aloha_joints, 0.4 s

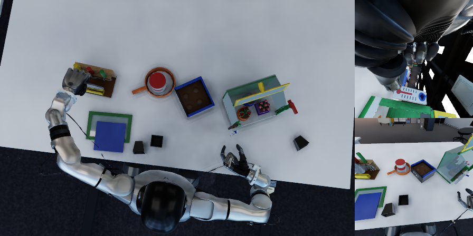R joints -11 -85 81 10 -85 80 -80, 219 -207 62, 95 29 7, 29 -96 3, 38, tips -14 -71 135, -14 -123 132, 0 -81 80, 14 -82 76, 29 -85 72. L joints -76 90 -101 40 -20 -37 -15, 334 347 138, 11 -13 -99, 99 -4 12, 4, tips -4 83 129, -8 101 127, -1 80 80, 14 84 74, 31 84 74. Camera 85 -33 1461, 14 3 -99, 20 -98 0
[-1.328, 1.566, -1.765, 0.700, -0.341, -0.643, -0.263, 0.05, -0.004, 0.083, 0.129, -0.008, 0.101, 0.127, -0.001, 0.080, 0.080, 0.014, 0.084, 0.074, 0.031, 0.084, 0.074, -0.190, -1.490, 1.414, 0.169, -1.484, 1.393, -1.390, 0.42, -0.014, -0.071, 0.135, -0.014, -0.123, 0.132, 0.000, -0.081, 0.080, 0.014, -0.082, 0.076, 0.029, -0.085, 0.072]

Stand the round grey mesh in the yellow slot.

[-1.321, 1.595, -1.771, 0.650, -0.329, -0.625, -0.238, 0.00, -0.004, 0.083, 0.129, -0.008, 0.101, 0.127, -0.001, 0.080, 0.080, 0.014, 0.084, 0.074, 0.031, 0.084, 0.074, -0.190, -1.490, 1.414, 0.169, -1.484, 1.393, -1.390, 0.44, -0.013, -0.072, 0.135, -0.014, -0.122, 0.132, 0.000, -0.081, 0.080, 0.014, -0.082, 0.076, 0.029, -0.085, 0.072]
